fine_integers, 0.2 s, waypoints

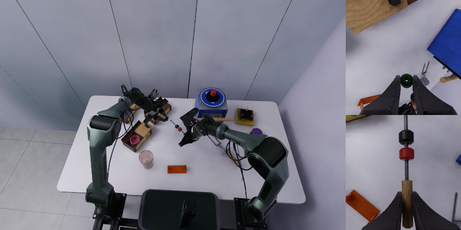R 305 -33 120, 24 23 -94, 69 -72 0, 13. L 417 94 117, -1 -61 -79, 55 -66 51, 18. Camera -146 17 981, 56 3 -83, 5 -100 0
30461,-3322,12028,-27610,-11152,-4716,1335,41718,9387,11745,23981,7173,-2510,1839

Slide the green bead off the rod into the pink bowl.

30377,-3520,11926,-27684,-10918,-4658,0,37426,15295,10995,26537,4823,-556,0
